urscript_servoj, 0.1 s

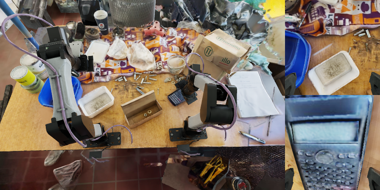R joints -9 81 37 -38 -8 54, 232 -242 32, 16 11 -98, -87 -46 -20, 89. L joints 12 75 89 -78 6 10, 279 274 293, 45 -1 -89, 1 -100 2, 90. Camera -179 25 874, 45 -3 -89, -7 -100 0
servoj([-0.1565, 1.4140, 0.6449, -0.6554, -0.1391, 0.9397]) # right
rq_move(3) # right
servoj([0.2161, 1.3170, 1.5617, -1.3654, 0.1092, 0.1816]) # left
rq_move(0) # left

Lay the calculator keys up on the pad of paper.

servoj([-0.1240, 1.4567, 0.6647, -0.6261, -0.1199, 0.9702]) # right
rq_move(0) # right
